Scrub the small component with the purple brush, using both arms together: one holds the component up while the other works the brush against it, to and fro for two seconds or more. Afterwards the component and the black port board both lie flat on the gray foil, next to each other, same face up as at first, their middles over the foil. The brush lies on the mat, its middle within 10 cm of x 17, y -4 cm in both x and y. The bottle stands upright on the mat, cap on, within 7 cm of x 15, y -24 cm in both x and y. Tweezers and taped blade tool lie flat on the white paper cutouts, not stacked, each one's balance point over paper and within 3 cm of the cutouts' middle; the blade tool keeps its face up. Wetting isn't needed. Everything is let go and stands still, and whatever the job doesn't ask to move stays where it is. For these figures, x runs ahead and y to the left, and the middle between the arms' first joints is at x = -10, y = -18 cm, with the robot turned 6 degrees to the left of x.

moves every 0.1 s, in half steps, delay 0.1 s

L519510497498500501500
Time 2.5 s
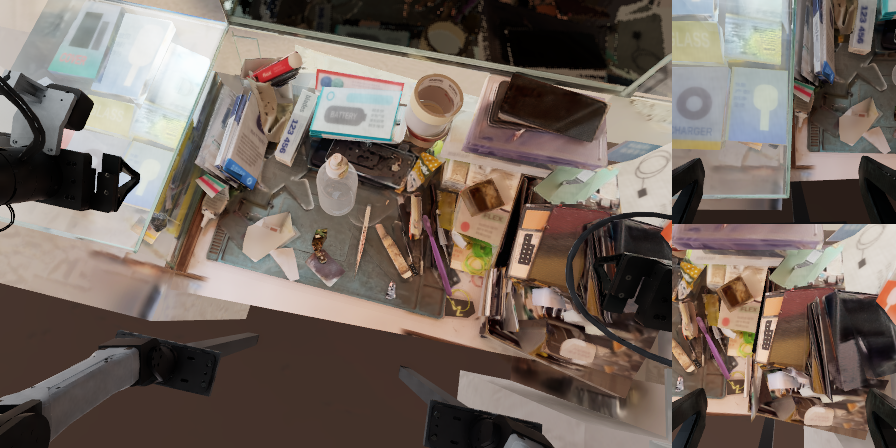C576 R596613269511586549599497484098 L422620301509590542598499479098

L540518492
L581534483493498502486
L609538474495494503486
L629538470497490503479
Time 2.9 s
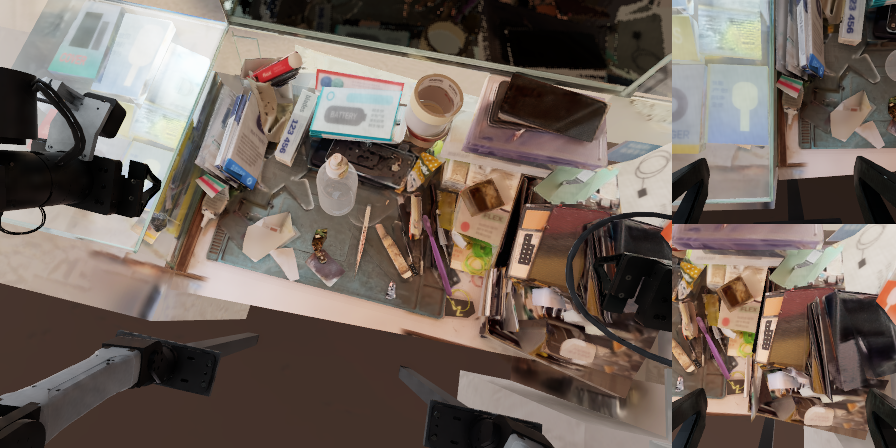C576 R596613269511586549599497484098 L435626299510593536596500473085

L629536468499484504486
L628536472499478504479
L629542478499476504486
L630550480496474505479
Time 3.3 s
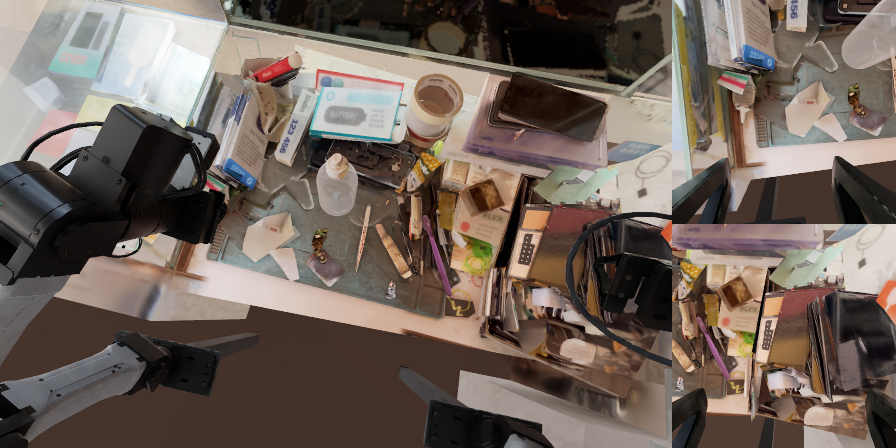C576 R596613269511586549599497484098 L460633291509594533595502470058

L632548481497476503486
L635542484499476502481
L639538487502478501488
L636546488499480502485
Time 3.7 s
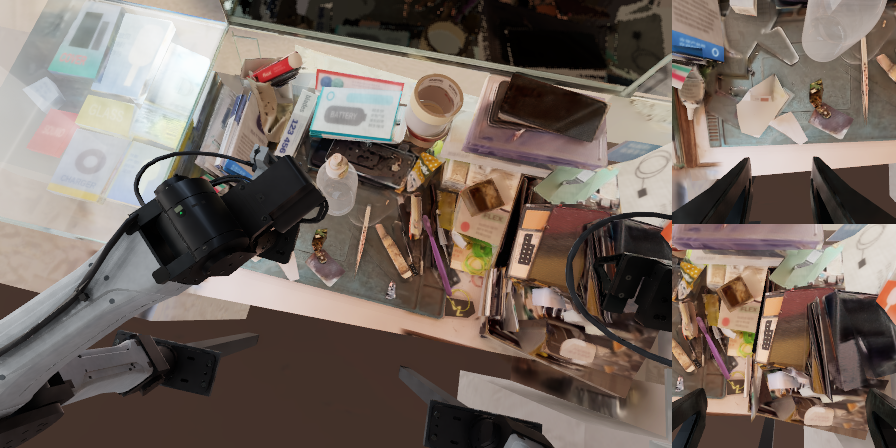C576 R596613269511586549599497484098 L484642286504596529596504473033

L634556490499482504491
L623572497496484505493
L615586503496488505500
L589598515494490507500
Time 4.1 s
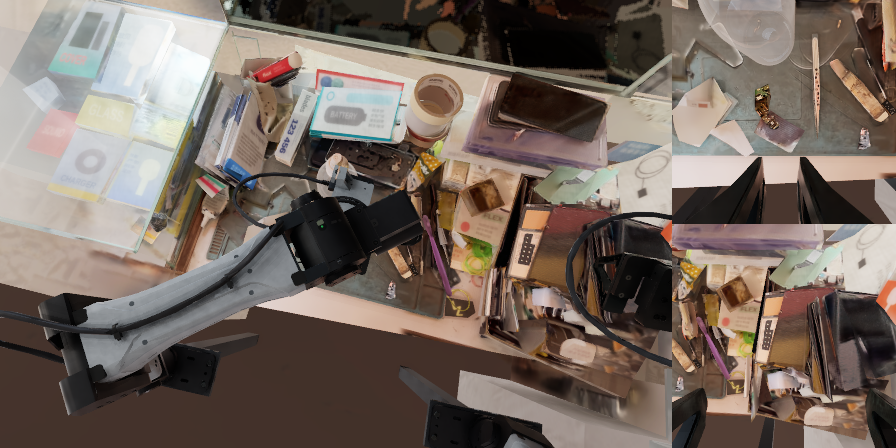C576 R596613269511586549599497484098 L507655284501596526597505476022

L571606522494492507500
L540612534492492506500
L520616541493494504500
L503600540493494502500
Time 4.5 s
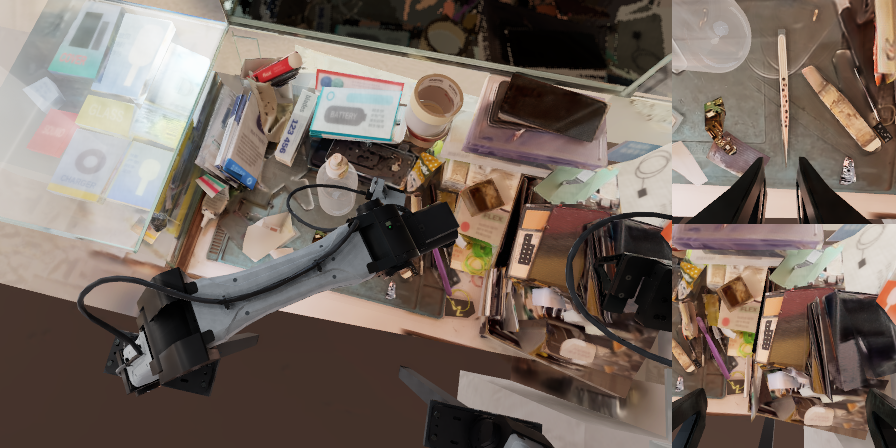C576 R596613269511586549599497484098 L517671287498597524597507478022

L491588533493496504500
L493556517495500503500
L495534505
L494518498
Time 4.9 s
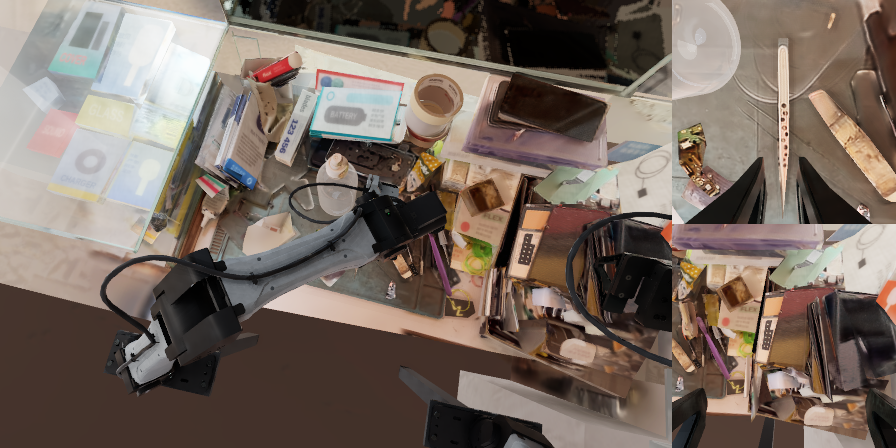C576 R596613269511586549599497484098 L517682292498598522598506481022

L492512498496502505500
L489512495496502507500
L487512494496502507500
L487512494496500507500
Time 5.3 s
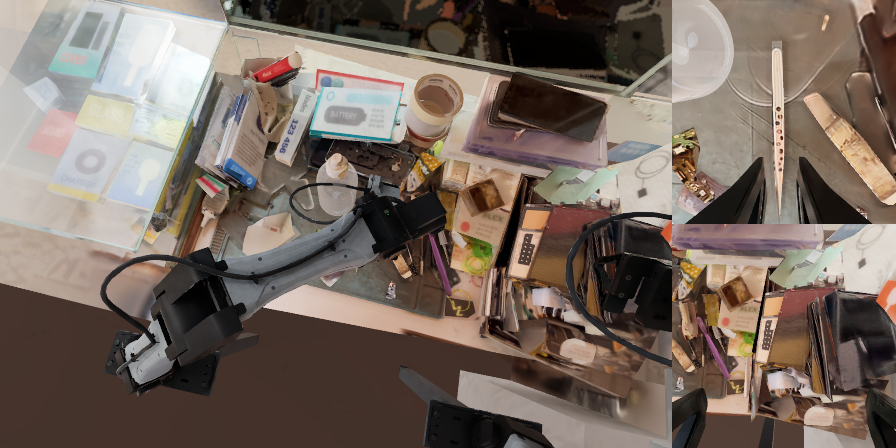C576 R596613269511586549599497484098 L518683293499597522598505480022

L487510494496500507500
L488510497496500507500
L490506497
L496502501
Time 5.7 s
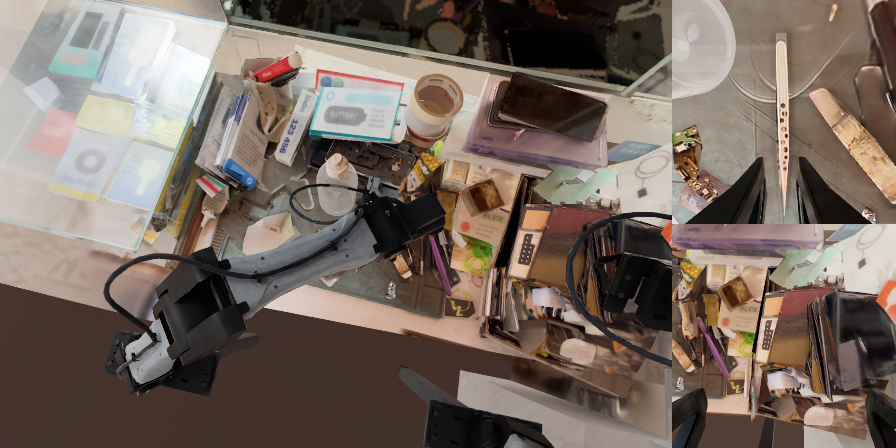C576 R596613269511586549599497484098 L516685292496598520597508479022

L499496502
L501494502
L503494503
L503494503
L503494503
L503494503
L504494501
L504496501
L504496501
L504496501
L504496501
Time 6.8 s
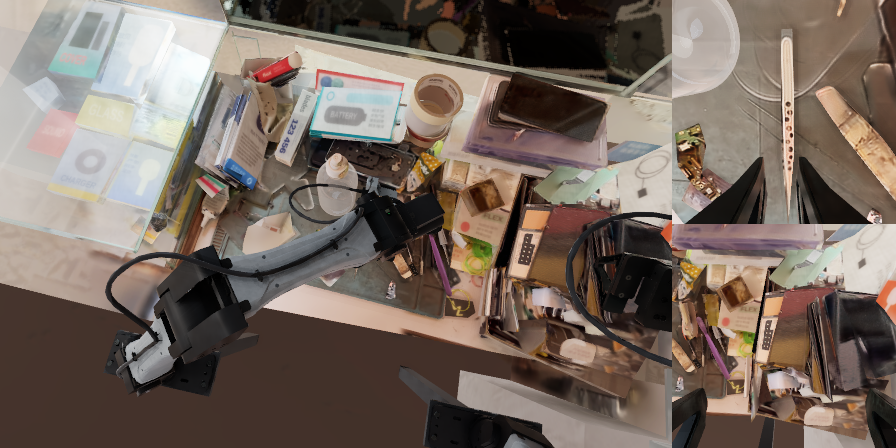C576 R596613269511586549599497484098 L516684292495598520598509480022

hold
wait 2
L501514498
L501526496
L501544496
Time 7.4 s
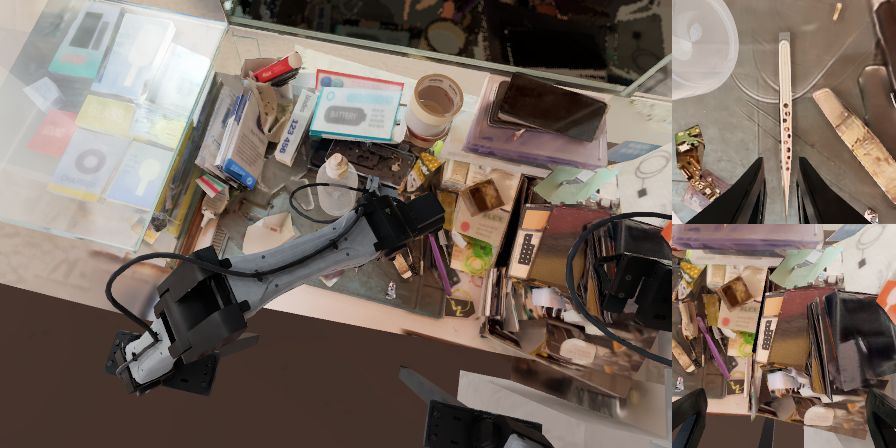C576 R596613269511586549599497484098 L516684292496598521598508480022

L499558496
L499556496
L501550496
L501538496
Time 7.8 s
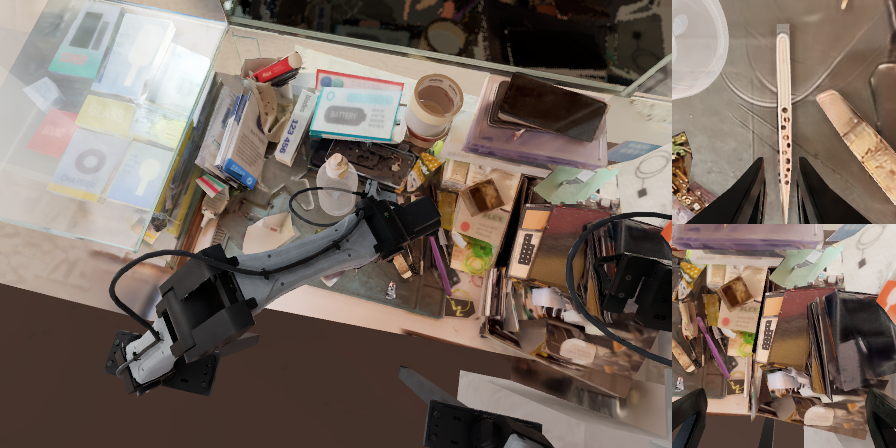C576 R596613269511586549599497484098 L516690292496598520598508480022

L501532496
L501528496
L497528495
L496526493
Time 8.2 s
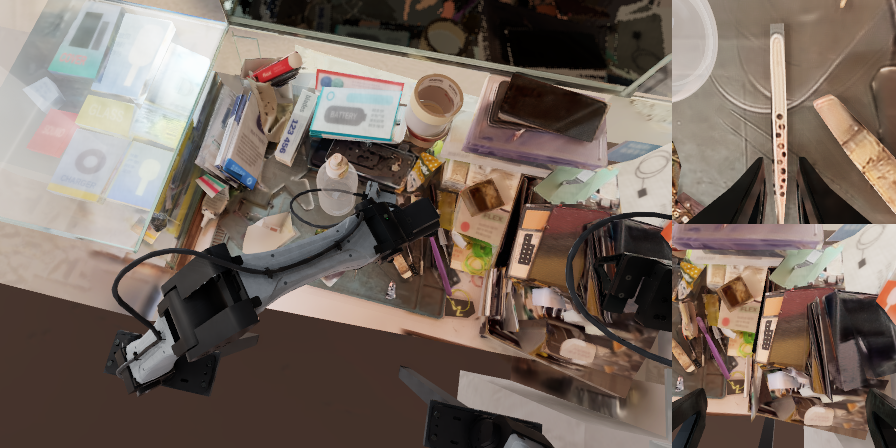C576 R596613269511586549599497484098 L517691293497598521598507480022

L496524493
L496522493
L495522495
L495518495
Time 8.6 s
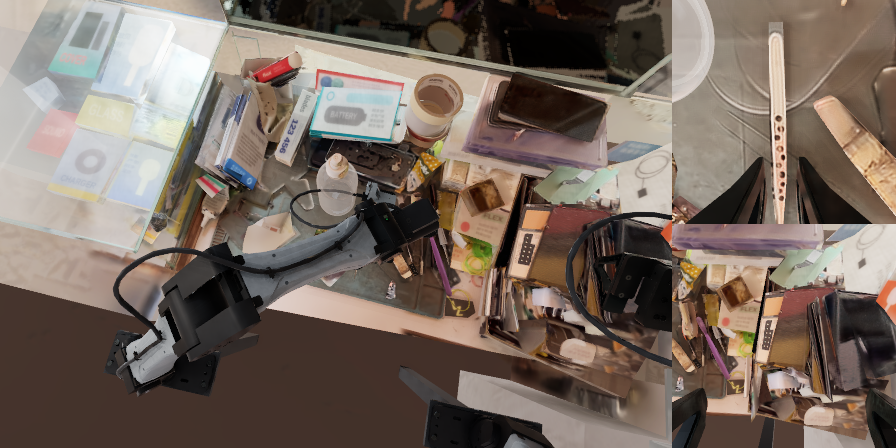C576 R596613269511586549599497484098 L516693292497598521598508480022

L497512497
L501504498
hold
L498504499500498500478
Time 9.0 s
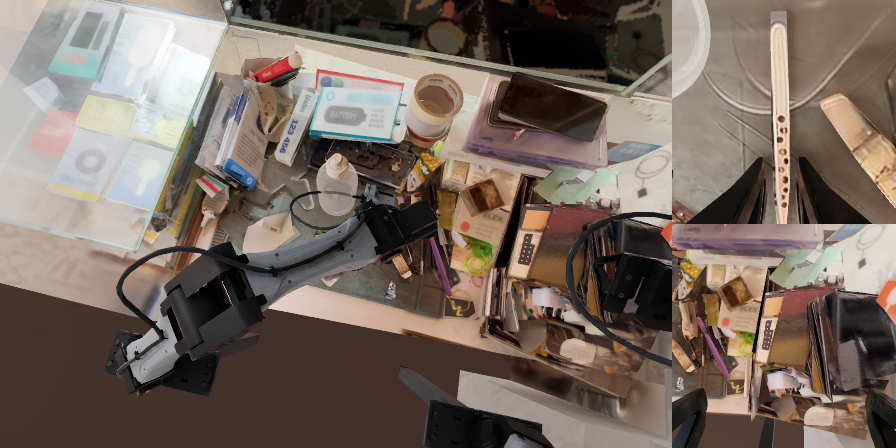C576 R596613269511586549599497484098 L516694292496598520598508480022

L498504499500498500478
L498502499500498500493
hold
hold
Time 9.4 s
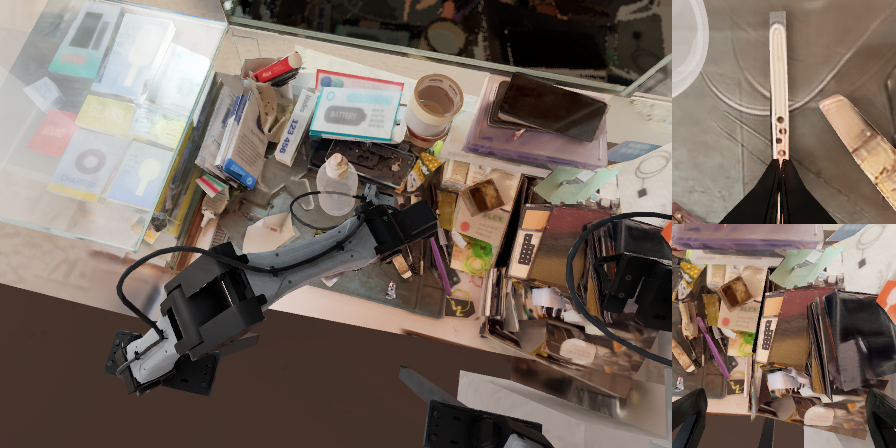C576 R596613269511586549599497484098 L516694292496598520598508480003

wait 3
L498492499
L498484499
L498460499
L498438499
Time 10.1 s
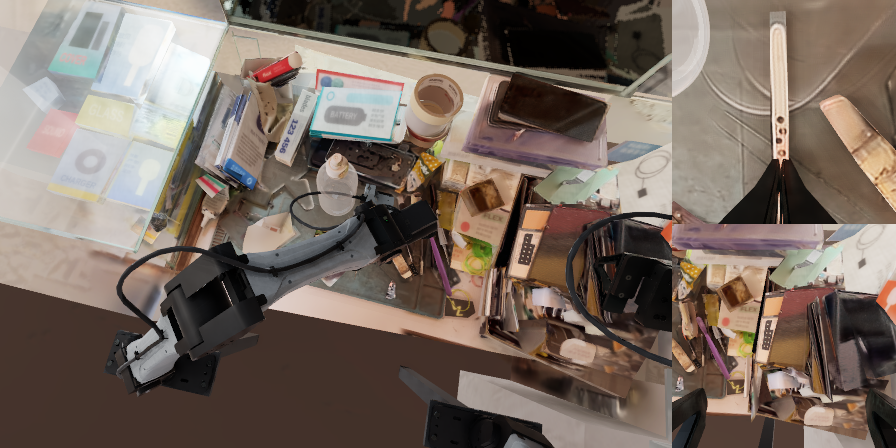C576 R596613269511586549599497484098 L516694292496598520598508481003

L502424492
L510416488503498497498
L509424467504492495498
L511432445504488495498
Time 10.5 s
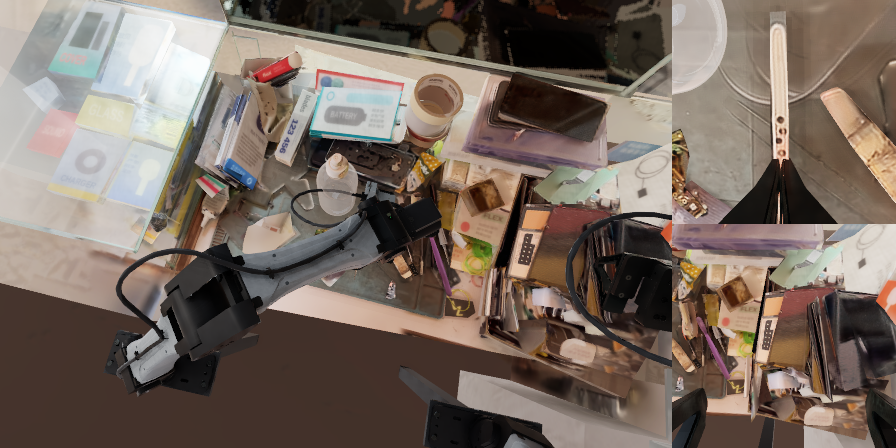C576 R596613269511586549599497484098 L516690291494598519598510482003

L496438434507480491498
L478442431507472490498
L439444450510460486498
L423446470513450483498
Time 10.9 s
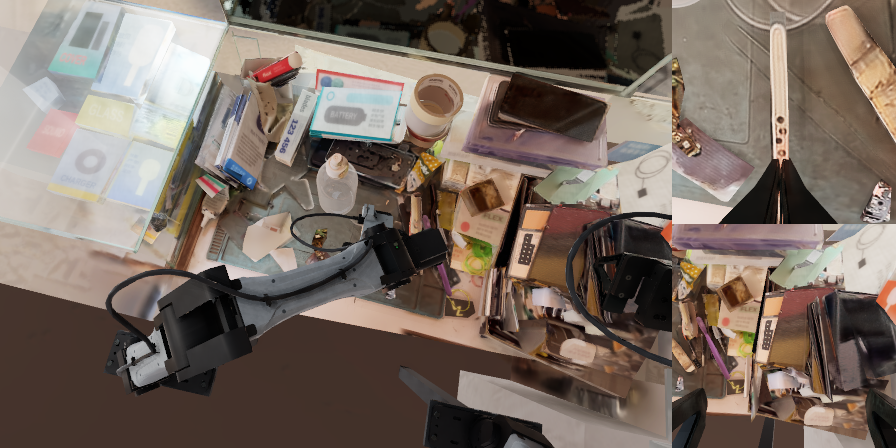C576 R596613269511586549599497484098 L512688277490598517599512491003

L399448505517444482498
L388448531520440481498
L381452560520442481498
L383456577521446483498
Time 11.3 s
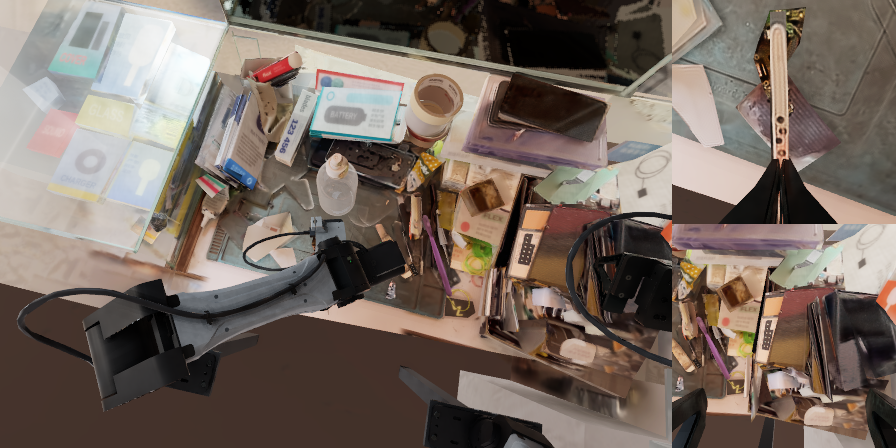C576 R596613269511586549599497484098 L491685276487598518598510519003

L407470580519458485498
L427484575518468488498
L456500562515482490498
L473508553513492491498
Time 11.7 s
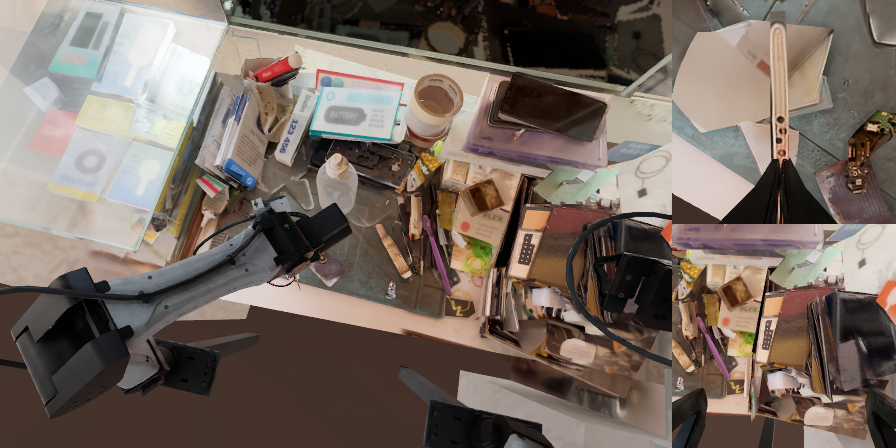C576 R596613269511586549599497484098 L475686287486597519591506541003

L491504539513500491498
L504498530512502493498
L509490521510504494498
L508486517509504496498
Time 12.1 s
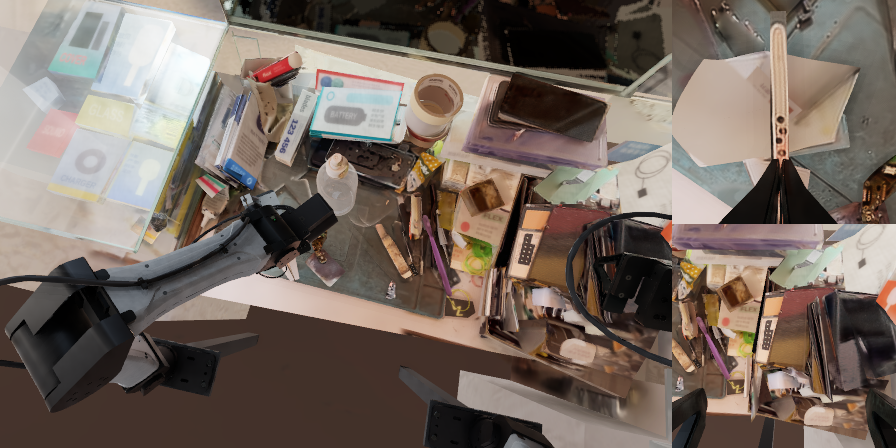C576 R596613269511586549599497484098 L474689290488597521590502543003

L503486513507504498498
L501486513506504500498
L501484511506504500498
L501484511506504500498
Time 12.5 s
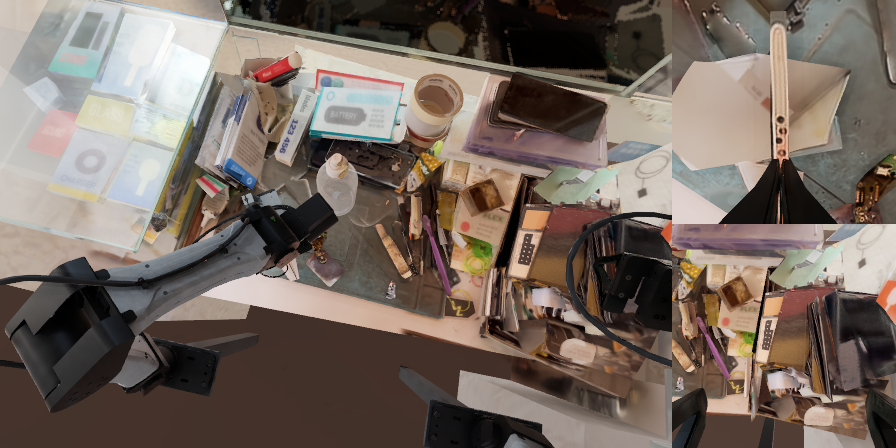C576 R596613269511586549599497484098 L474689290489597522591501542003

L499484510
L502484509
L502486507
L502486507
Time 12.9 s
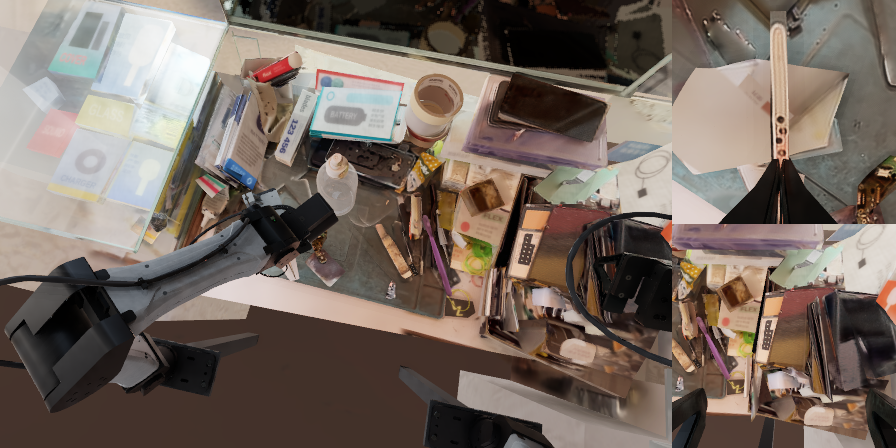C576 R596613269511586549599497484098 L474689291488597523591502541003

L503488505
L503492505
L501496502
L502498501
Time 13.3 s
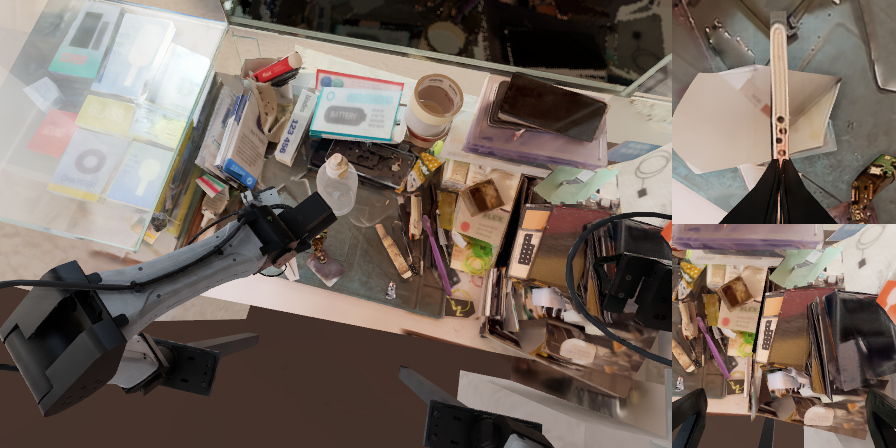C576 R596613269511586549599497484098 L474687291489596525591500541003

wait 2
L502500501
L500504500
L500510500
L500516500
L498520499
L499524498
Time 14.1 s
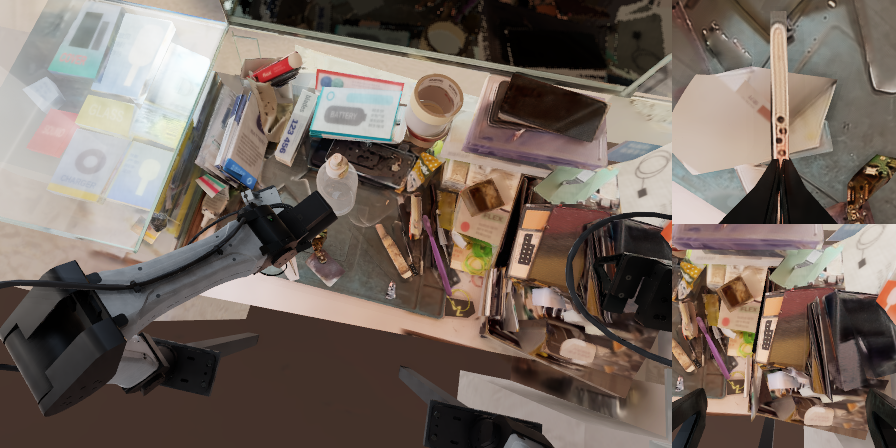C576 R596613269511586549599497484098 L474687292490596525591499541003

L495526496
L491526493
L490526491495498505498
L488526490495498505498
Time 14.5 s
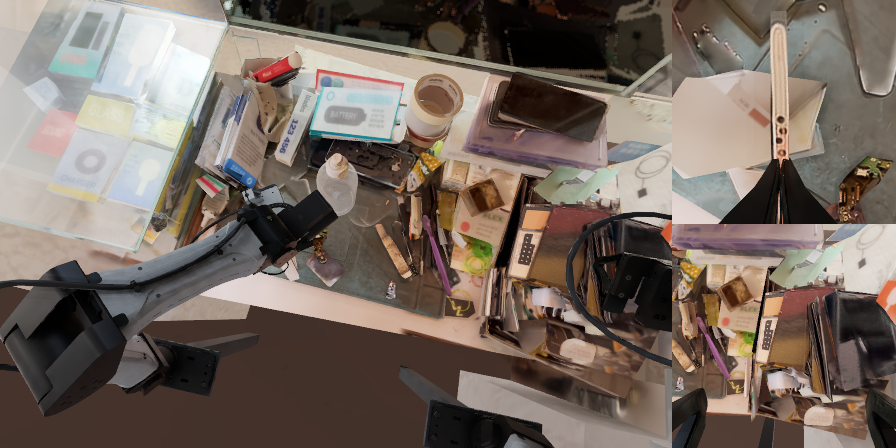C576 R596613269511586549599497484098 L475687293491596527591497541003

L488526490495500505498
L488526490495500505498
L490522491495500505498
L495516495
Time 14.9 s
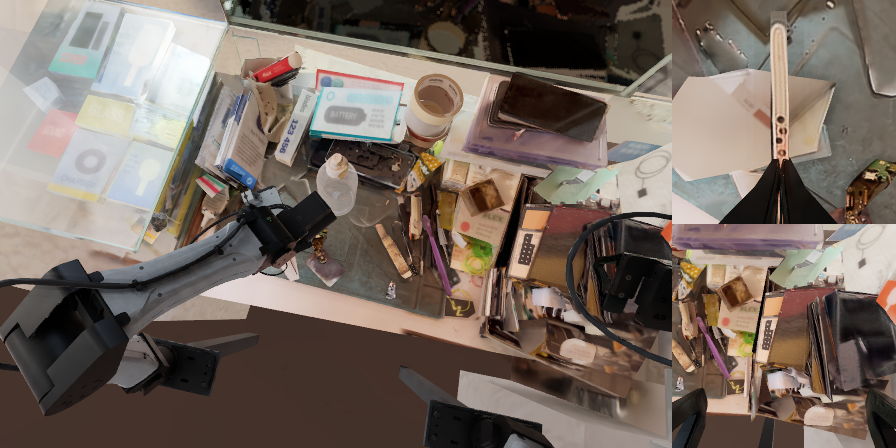C576 R596613269511586549599497484098 L474689292490596526591498541003

L499510496
L501504498
L501502498
hold
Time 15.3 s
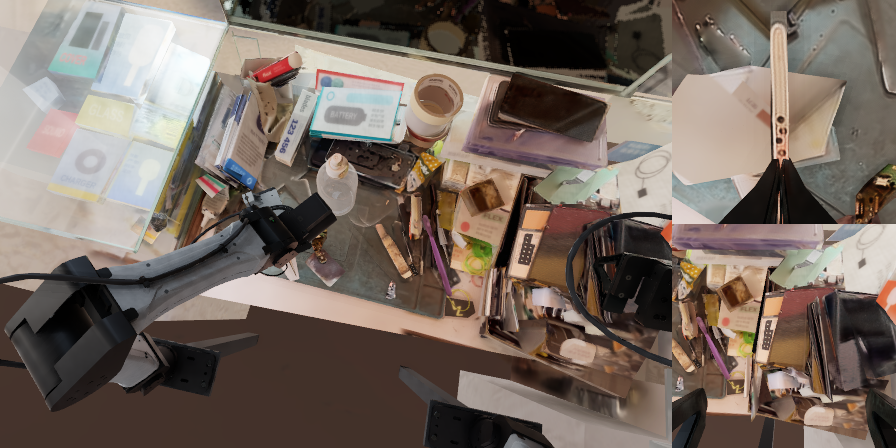C576 R596613269511586549599497484098 L474690292489596525591500541003

hold
L501502498500500500514
L501502498500500500514
L501500498500500500511
hold
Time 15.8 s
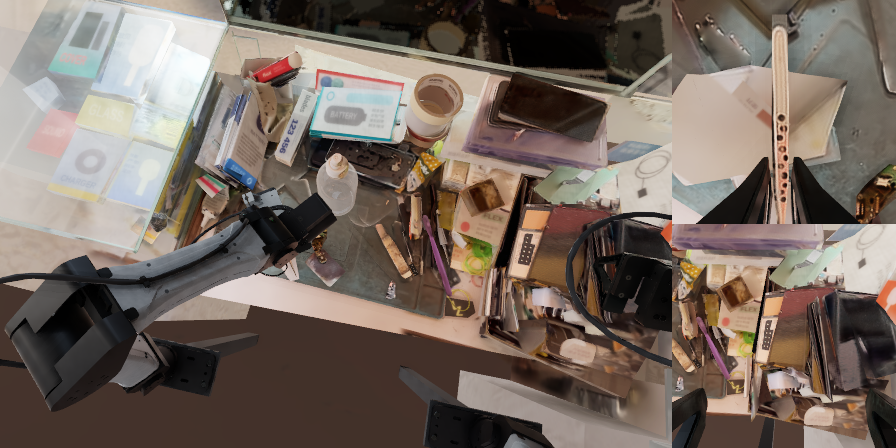C576 R596613269511586549599497484098 L474690292489596525591500541016

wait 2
L501476498
L501454498
L505438495498500499500
L514422496
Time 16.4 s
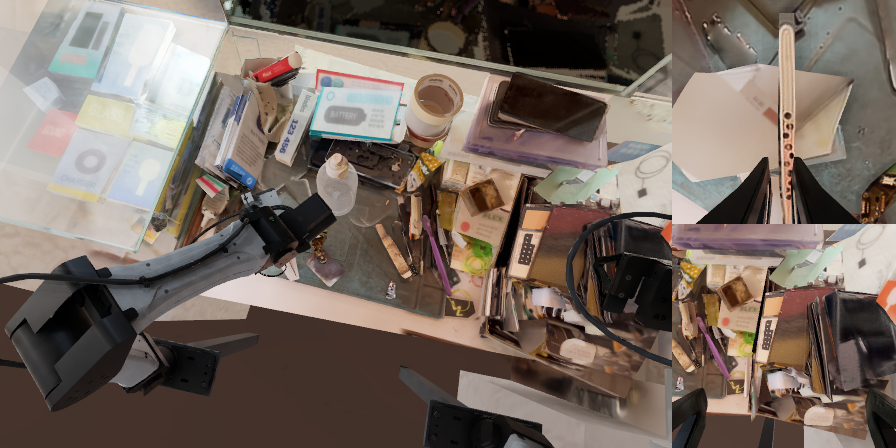C576 R596613269511586549599497484098 L473689291487596523591502541016

L545428473498498491500
L568440449495498488500
L608454424491498487511
L629464416487494486511
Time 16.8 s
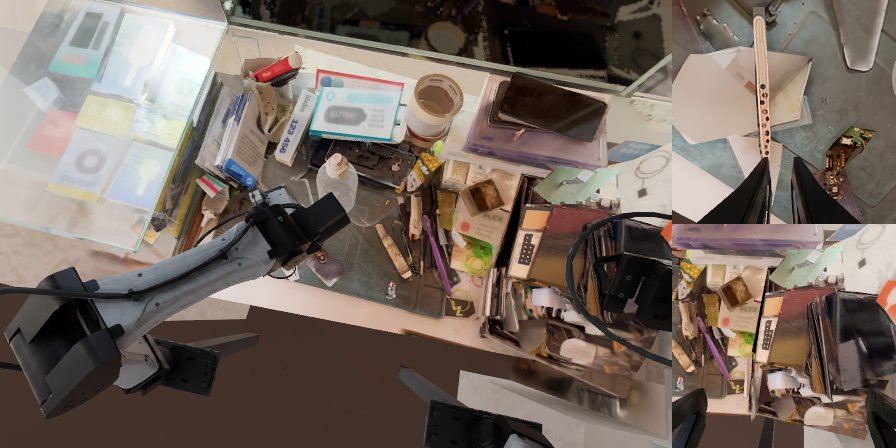C576 R596613269511586549599497484098 L484680286493597523592498539021

L645478428485490487512
L646486439482488489506
L634490467482486491505
L624490487482488491500
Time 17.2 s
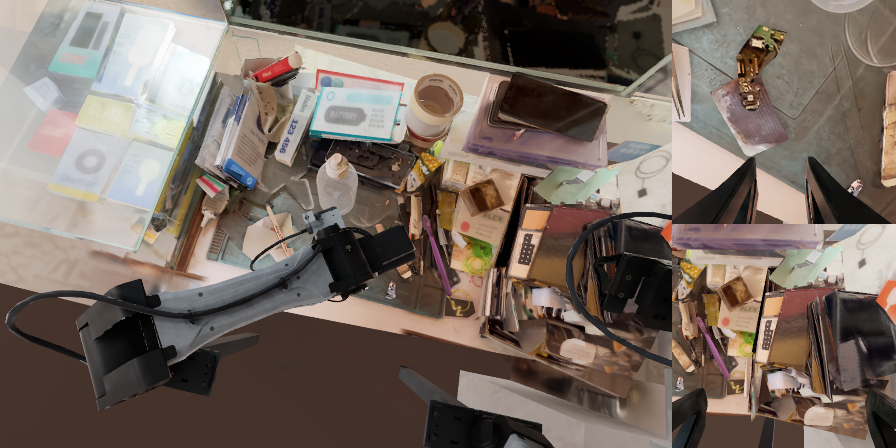C576 R596613269511586549599497484098 L511678276501599517592493539033

L601494512484490491500
L586498526483492493500
L563510534483492493500
L548520543483494493500
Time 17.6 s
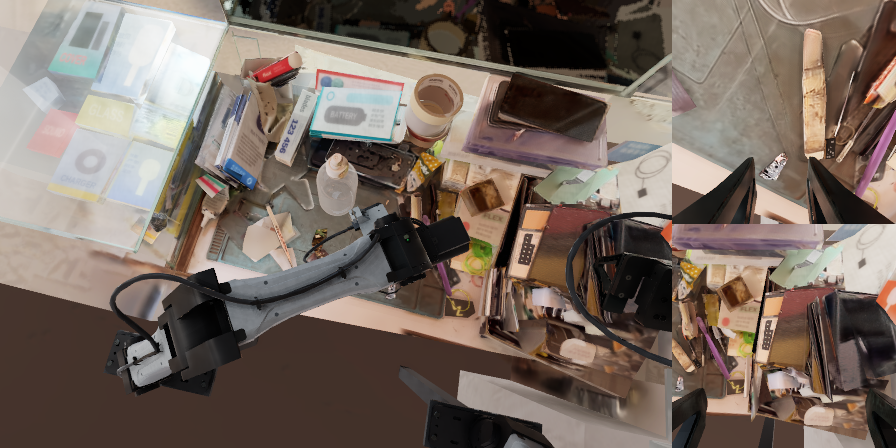C576 R596613269511586549599497484098 L530678281508599511590488543034

L521530531484494498500
L512530518488498499500
L504518501492500500500
L505504497494502498500
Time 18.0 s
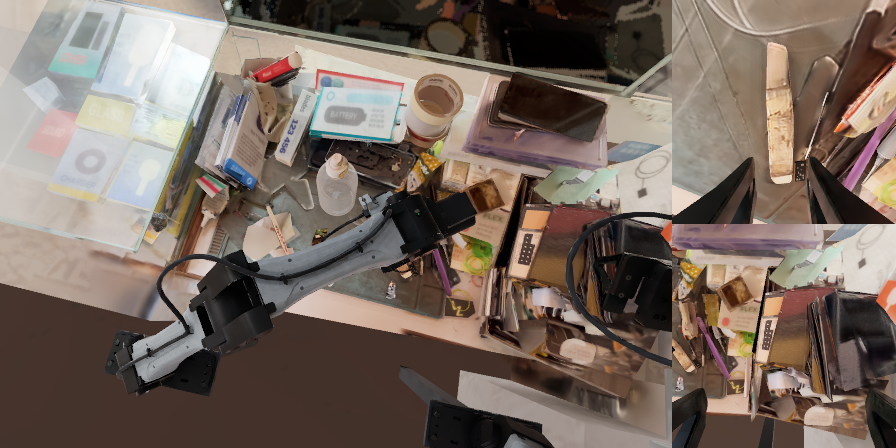C576 R596613269511586549599497484098 L532684285508599506588490547034

L505496497
L504496499
L504494501
L504494501
